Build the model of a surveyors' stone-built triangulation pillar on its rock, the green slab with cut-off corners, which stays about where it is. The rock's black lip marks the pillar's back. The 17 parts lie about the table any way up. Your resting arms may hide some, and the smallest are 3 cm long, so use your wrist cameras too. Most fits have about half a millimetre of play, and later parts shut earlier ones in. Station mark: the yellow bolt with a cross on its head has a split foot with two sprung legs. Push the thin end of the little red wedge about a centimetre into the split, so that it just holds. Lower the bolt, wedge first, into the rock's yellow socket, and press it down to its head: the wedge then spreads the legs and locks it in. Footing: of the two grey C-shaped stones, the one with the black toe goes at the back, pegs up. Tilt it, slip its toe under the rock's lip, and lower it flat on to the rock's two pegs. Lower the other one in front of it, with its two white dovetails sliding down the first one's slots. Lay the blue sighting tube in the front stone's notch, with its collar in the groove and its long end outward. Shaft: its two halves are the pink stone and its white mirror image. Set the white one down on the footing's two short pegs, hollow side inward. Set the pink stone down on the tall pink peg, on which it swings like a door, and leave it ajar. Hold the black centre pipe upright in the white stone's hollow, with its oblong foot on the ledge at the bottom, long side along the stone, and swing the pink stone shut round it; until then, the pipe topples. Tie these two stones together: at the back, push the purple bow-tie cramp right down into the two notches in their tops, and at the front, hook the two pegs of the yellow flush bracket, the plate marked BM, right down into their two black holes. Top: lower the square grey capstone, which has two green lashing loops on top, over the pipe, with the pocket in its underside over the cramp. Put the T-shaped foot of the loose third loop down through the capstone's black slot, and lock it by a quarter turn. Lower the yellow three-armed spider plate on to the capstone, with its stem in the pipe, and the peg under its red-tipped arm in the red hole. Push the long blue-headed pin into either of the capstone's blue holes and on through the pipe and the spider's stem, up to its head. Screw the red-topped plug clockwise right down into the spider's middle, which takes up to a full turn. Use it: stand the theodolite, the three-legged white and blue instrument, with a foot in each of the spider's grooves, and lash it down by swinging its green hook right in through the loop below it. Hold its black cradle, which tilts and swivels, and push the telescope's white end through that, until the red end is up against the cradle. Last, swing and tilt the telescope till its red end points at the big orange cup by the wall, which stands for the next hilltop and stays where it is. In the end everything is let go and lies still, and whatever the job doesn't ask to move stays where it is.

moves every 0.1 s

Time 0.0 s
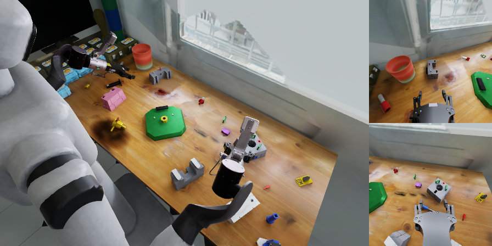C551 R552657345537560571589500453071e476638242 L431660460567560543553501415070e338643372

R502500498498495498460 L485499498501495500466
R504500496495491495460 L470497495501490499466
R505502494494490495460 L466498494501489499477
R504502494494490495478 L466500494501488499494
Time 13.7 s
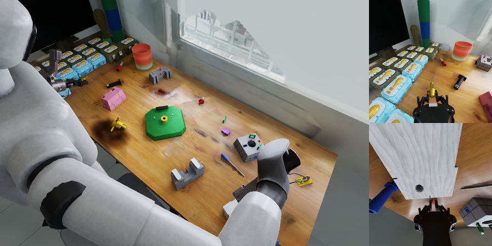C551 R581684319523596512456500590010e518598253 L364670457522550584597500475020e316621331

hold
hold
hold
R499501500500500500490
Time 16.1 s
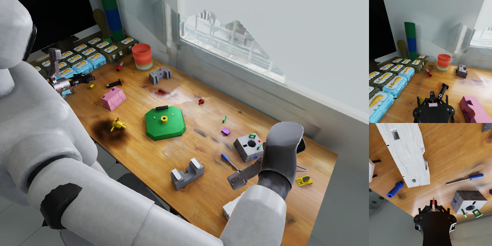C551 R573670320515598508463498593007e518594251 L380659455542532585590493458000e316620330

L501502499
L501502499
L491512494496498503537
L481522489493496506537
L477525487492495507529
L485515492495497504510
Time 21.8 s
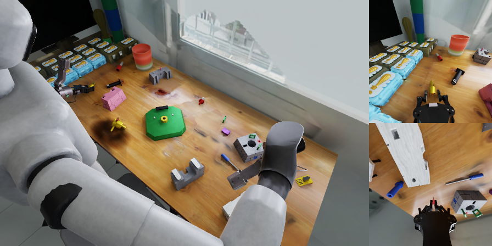C551 R573670320515598508464498593007e518594252 L369681457527550582595499469036e317625334

L502502506
L502502505
L502501503
L500500500
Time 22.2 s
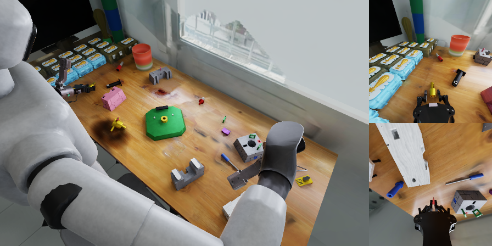C551 R573670320515598508464498593007e518594252 L370681458527550582595499469036e318626336

L500500500
hold
hold
L501500501500500500464
L502500501500500501463
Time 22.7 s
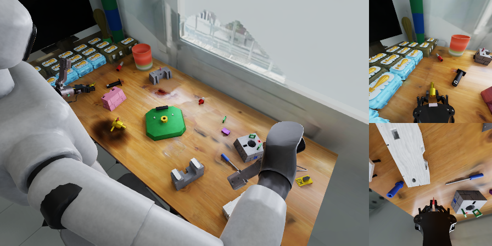C551 R573670320515598508464498593007e518594252 L370681458527550582595499470022e318626336

L502500501501500501476
L502499500500500500481
L502500500500500499481
L501499500500500500481
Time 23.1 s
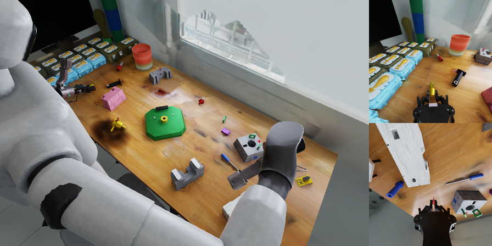C551 R573670320515598508464498593007e518594252 L370681458526550582595500470020e317626336

hold
R497498509500502502494 L500484498
R494496518499503504494 L500469497
R492495525500503504494 L499459498
R496496516 L499474499
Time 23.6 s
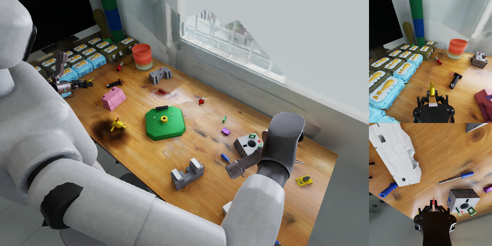C551 R571669327511599507467497594007e520594257 L370672457526551582595500470020e316623334

R485494509499505505494e504489506 L512481498505504497490
R472492506498510509493e504485505 L524481497507508494490
R475489507498508508494 L525482496507508494490
R474490507498507508494 L525483496507509494490
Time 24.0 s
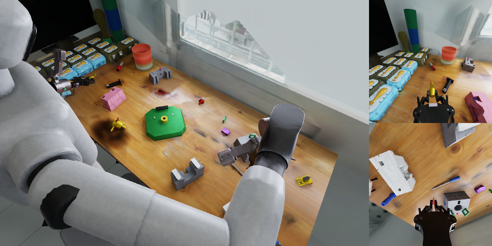C551 R561666329500600505479496598007e521590259 L378665456537542583592496461020e315622333

R469491509498509510494 L531481495508510493490
R475492507498507508494 L526484497507508494490
R476491506498508507494 L525484495507509494490
R469492508498510509493 L528480494509510493490
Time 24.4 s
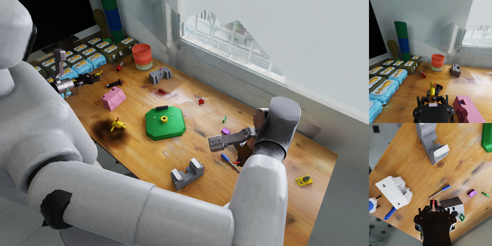C551 R548663333487599503494496600007e523583261 L388658454551529581585493448020e315622333

R474493507498507508494 L524483494507509495490
R474494507498507508494 L524484493507509495490
R469493508498510510494 L527480492510510494490e503506503
R473494507498507508494 L523483493508508495490
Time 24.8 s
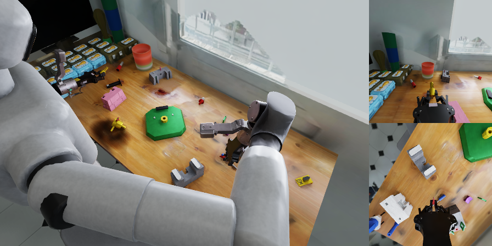C551 R537660336474596503507498600007e523578263 L399652451563516576577494437020e316623335

R474495506498507508494 L522483492507508495490
R467495508498510510494 L525480489509510494490
R473496507499508508494 L521483491508509495490
R472497507499507509494 L520483490509509495490
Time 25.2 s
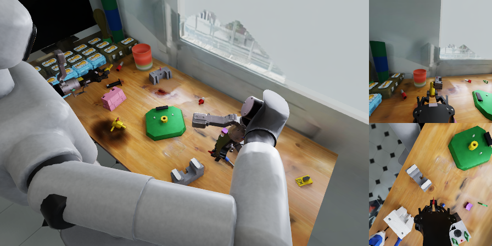C551 R525658339462593505519502598007e523576264 L407645447573503568569496427020e316625337

R467497508498510511494e500491503 L524480487510510495490
R472498506498508509494e500489504 L520483489508508496490
R474497506498507507494 L520482489509508496490
R468496509498510510493 L522480486510510495490
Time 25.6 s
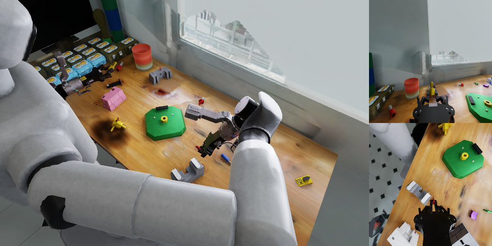C551 R513657343451587508531509595007e523574265 L416638442581490558559502419020e317627340

R471498507499508509494 L519483488508509496490
R472499506499508509494 L517484487509509496490
R467498508499510510493e500498499 L519481483511510496490
R472499507499508509494e500496501 L516484486509508497490
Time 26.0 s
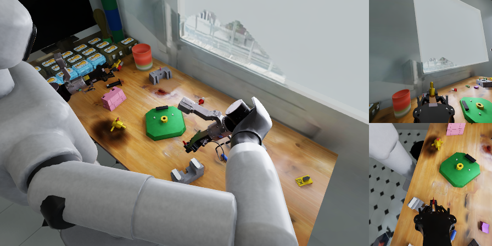C551 R501656346441579514542515589007e523574264 L423632436587480546548510413020e318629344

R473499506498507509494 L516484485509508496490
R468499508498510510493 L519482482511510496490
R471501506498508508494 L517484485509508497490
R471501506498508509494 L514485485510508497490e507508509
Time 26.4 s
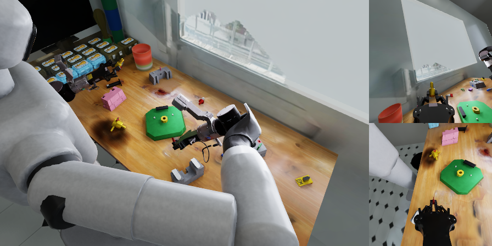C551 R490655349433572520550523583007e523575264 L429627429590471532538520410020e320631349

R467500509498510511493 L515485480512510496490
R471500505499508509494 L512487485510507497490
R471501505499508509494 L512487484510507497490
R467501508498510511493 L514484480511509497490
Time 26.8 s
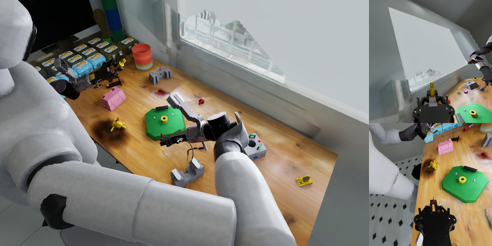C551 R478655353427562529557532575007e523578263 L435622422592464517529532410020e322634352

R471502506498507509494 L512487483509508498490
R471503506498507509494 L511488483510508498490
R467503508498510511494 L512489479512509497490
R470504505498508509494 L510490482511508497490
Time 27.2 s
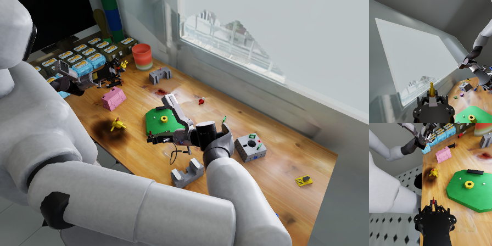C551 R466656356424553537561543566007e523581263 L439618415592460500520544412020e324636358

R480491510499505506494 L510490481511508498490
R487477519500504505494 L512489477514509498490
R493481515501502503494 L509491483510507498490
R497492506e500504500 L508492483510507498490
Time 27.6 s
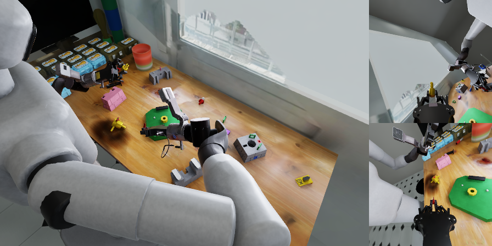C551 R461650361422549540562546564007e523582264 L443615407590459484511557418020e327637364

Re499505497 L510492477514510498490
L511491473517511498490
L511493474517510498490
L510494474517510498490
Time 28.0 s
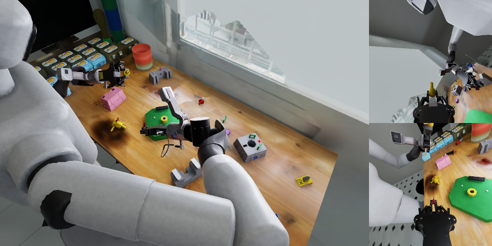C551 R461650361422549540562546563007e523583264 L448613396585464463502573432020e331638371

L510494474517510498490
L509497476517510499490e516505516
L507499477518510499490e516504516
L507499479518509499490
